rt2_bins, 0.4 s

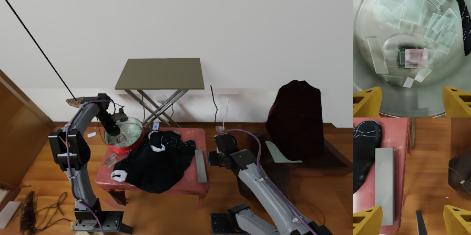R 245 -249 148, 49 2 -87, 5 -100 1, 61. L 430 318 123, 10 -10 -99, -79 -61 -2, 60. Camera -91 -66 830, 66 3 -75, 2 -100 -2

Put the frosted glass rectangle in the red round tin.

0 128 128 128 128 128 128 85 121 139 150 104 110 130 90
